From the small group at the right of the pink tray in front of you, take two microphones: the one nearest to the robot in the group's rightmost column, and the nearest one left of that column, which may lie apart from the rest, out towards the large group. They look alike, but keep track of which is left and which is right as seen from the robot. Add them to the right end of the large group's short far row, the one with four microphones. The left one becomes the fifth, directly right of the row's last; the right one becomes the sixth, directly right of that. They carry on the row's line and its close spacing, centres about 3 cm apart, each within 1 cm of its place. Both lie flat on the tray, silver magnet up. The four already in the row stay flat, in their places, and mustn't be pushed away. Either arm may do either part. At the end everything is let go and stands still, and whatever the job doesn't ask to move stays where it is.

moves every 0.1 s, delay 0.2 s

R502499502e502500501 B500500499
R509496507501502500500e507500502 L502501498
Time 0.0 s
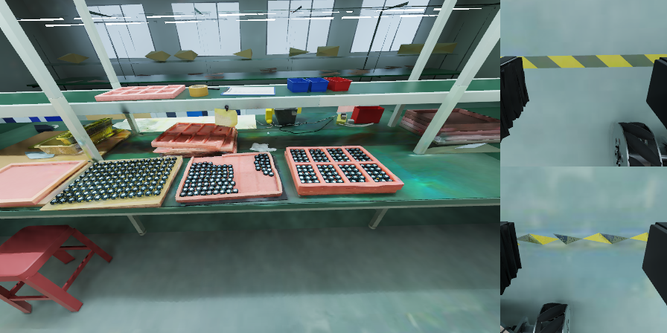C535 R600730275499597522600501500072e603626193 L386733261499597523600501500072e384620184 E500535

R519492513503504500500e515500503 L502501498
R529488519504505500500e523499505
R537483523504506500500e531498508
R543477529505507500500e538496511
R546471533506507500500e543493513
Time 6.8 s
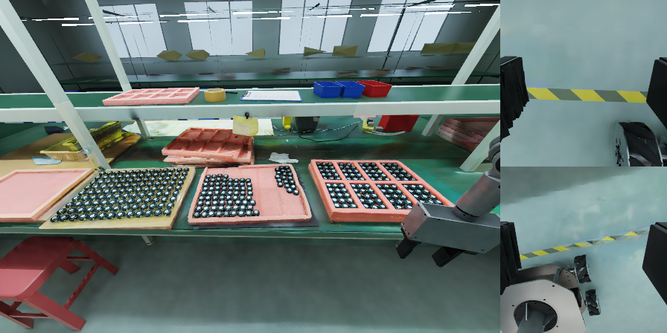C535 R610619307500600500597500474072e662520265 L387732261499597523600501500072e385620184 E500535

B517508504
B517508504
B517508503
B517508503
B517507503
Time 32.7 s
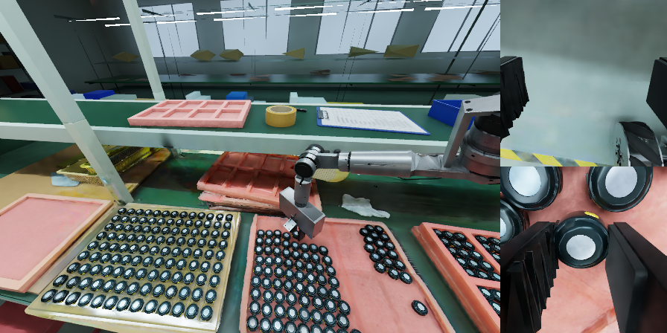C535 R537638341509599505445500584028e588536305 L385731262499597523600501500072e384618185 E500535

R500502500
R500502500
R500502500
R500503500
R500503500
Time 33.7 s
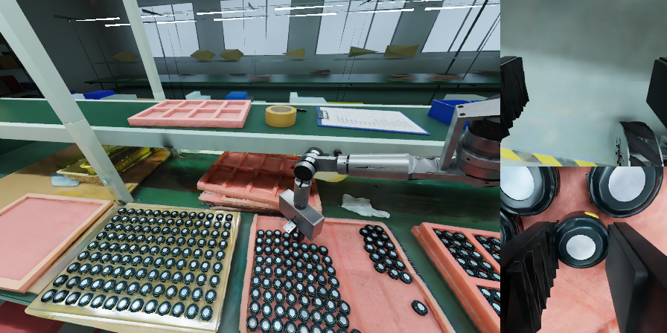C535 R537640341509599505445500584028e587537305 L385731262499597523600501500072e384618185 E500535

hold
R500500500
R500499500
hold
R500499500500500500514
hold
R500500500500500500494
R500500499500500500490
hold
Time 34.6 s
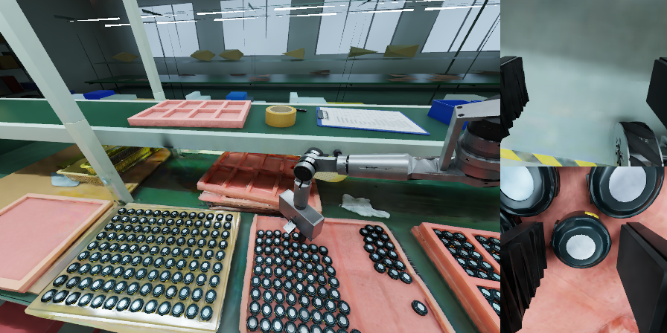C535 R537641341509599505445500584042e587538305 L385731262499597523600501500072e384618185 E500535

hold
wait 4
R500493500
R500486499
R503482497500502500500
R508480495499505501500
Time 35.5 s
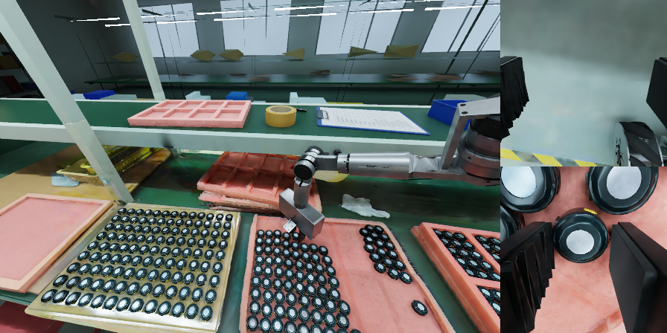C535 R537639341509599506445500584032e588536305 L385731262499597523600501500072e384618185 E500535

R516482489499509502500
R522485484499512502500
R528489479499514502500
R532490477499517502500
R538492473499519503500
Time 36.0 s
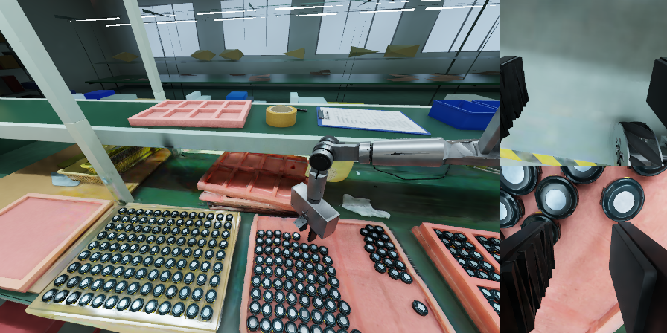C535 R543630336508600503456501590032e596529304 L385731262499597523600501500072e384618185 E500535

R540493471499520504500
R542495470499522504500
R544496470500523503500
R544497468500522503500
R543498469501522504500
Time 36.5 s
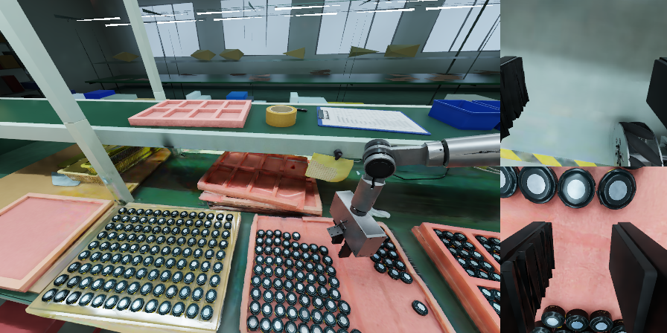C535 R566626319502600499498501600032e624521296 L385731262499597523600501500072e384618185 E500535

R543500469501523504500
R542501468501523504500
R543502468502523504500
R542503469502522504500
R533511475501518503500
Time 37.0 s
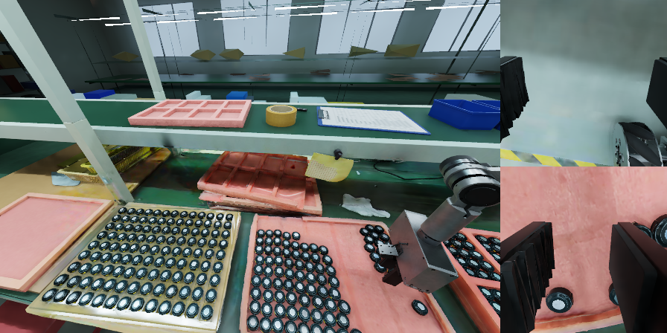C535 R587626303496600501537500593032e650520280 L385731262499597523600501500072e384618185 E500535

R523516482502514503500
R512518491501507502500
R501518499
R501511499
R501503498
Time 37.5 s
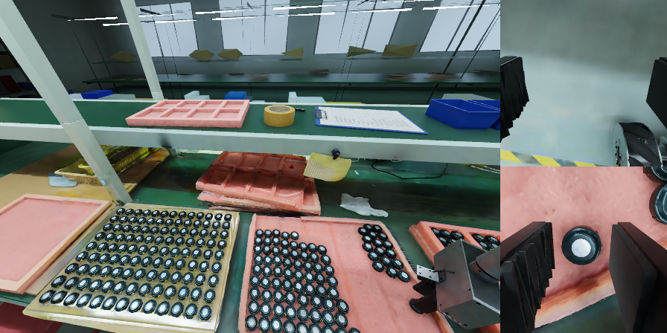C535 R602634291492599506562500578032e670535259 L386731262499597523600501500072e384618185 E500535

Re498496502
Re498496503
hold
hold
hold
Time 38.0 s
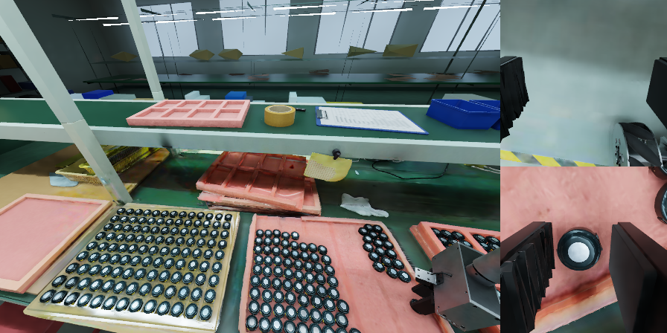C535 R603635291492600506562500578032e669533260 L386731262499597523600501500072e384618185 E500535

R499501500500500500507
R498502500500500500507
R499503500
R499503500
R499502499
R499502499
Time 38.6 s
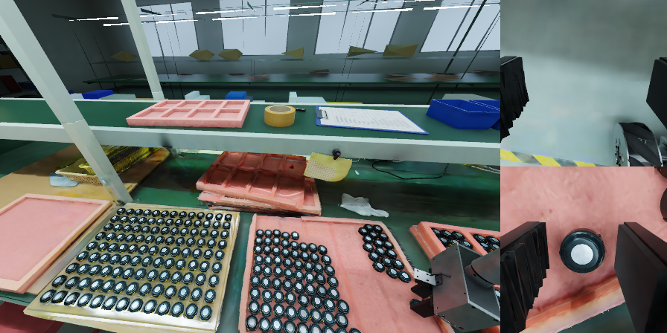C535 R603636290492600506562501578039e669533261 L386731262499597523600501500072e384618185 E500535

R499502500e496494505
R500502500
R500502500
R499503500
R500503500
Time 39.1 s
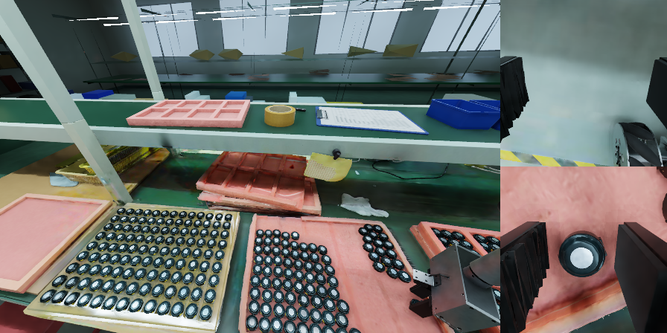C535 R602637291492600506562500578039e668531262 L386731262499597523600501500072e384618185 E500535

R500502500
R499502500
R500503500
R500503500
R499502500
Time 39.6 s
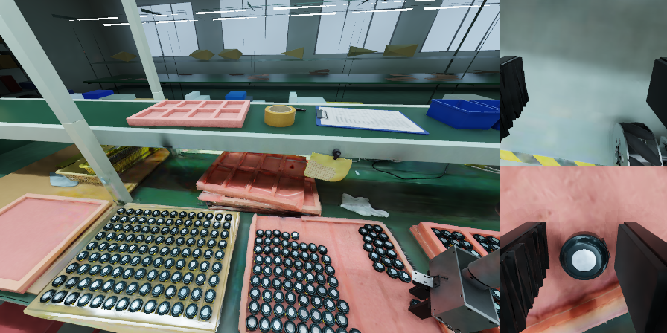C535 R602638290492600506562501578039e667531263 L386731262499597523600501500072e384618185 E500535

R500502500
R500502501
R499502500e496495505
R500503500
R500503500
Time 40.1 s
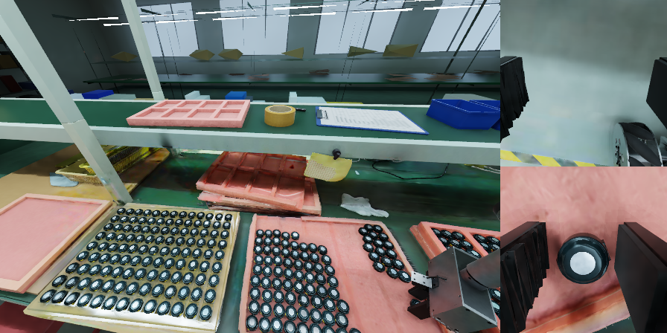C535 R603639290492600506563501578039e667531263 L386731262499597523600501500072e384618185 E500535

R499502500
R500503500
R500502500
hold
hold
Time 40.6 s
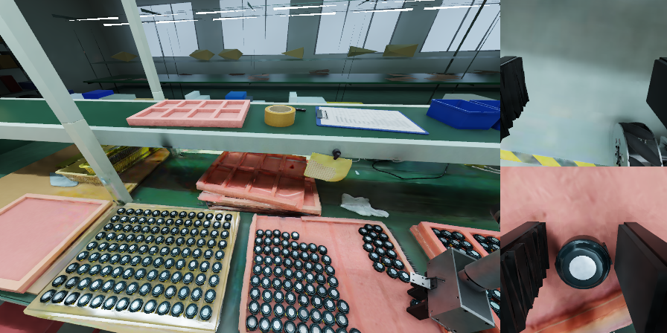C535 R602641290492600506562501578039e666529265 L386731262499597523600501500072e384618185 E500535

hold
hold
R500500500500500500485
R500501500500500500485
hold
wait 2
